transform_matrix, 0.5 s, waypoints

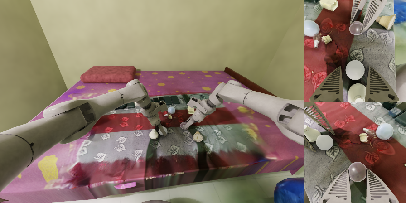R 665 -205 21, 24 38 -89, 85 -53 0, 50. L 619 -42 21, 14 -40 -91, -94 -34 0, 78. Base. Camera 44 24 615, 84 0 -54, 0 -100 0
right matrix: 0.469 0.850 0.239 0.665 0.758 -0.527 0.384 -0.205 0.453 0.001 -0.892 0.021; gripper: 0.050
left matrix: 0.304 -0.942 0.141 0.619 -0.854 -0.336 -0.398 -0.042 0.422 0.000 -0.907 0.021; gripper: 0.078
base: 0.000 0.000 0.000

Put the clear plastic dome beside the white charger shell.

right matrix: 0.469 0.851 0.235 0.664 0.762 -0.524 0.379 -0.206 0.446 0.001 -0.895 0.067; gripper: 0.045
left matrix: 0.300 -0.943 0.142 0.615 -0.857 -0.332 -0.395 -0.034 0.419 -0.003 -0.908 0.068
